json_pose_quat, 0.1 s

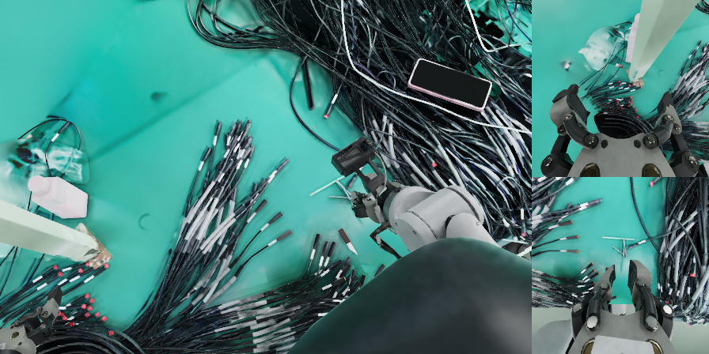R 299 -241 122, 49 0 -87, 0 -100 0, 22. L 451 348 211, 77 -22 -60, -27 -96 0, 121. Camera 208 35 1018, 23 -15 -96, -56 -83 0
{"right": {"position": [0.299, -0.241, 0.122], "rotation": [0.001, 0.967, 0.000, 0.255], "gripper": 0.022}, "left": {"position": [0.451, 0.348, 0.211], "rotation": [0.063, 0.885, -0.123, 0.444], "gripper": 0.121}}

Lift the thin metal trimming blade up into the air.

{"right": {"position": [0.256, -0.205, 0.082], "rotation": [0.003, 0.980, -0.022, 0.200], "gripper": 0.021}}
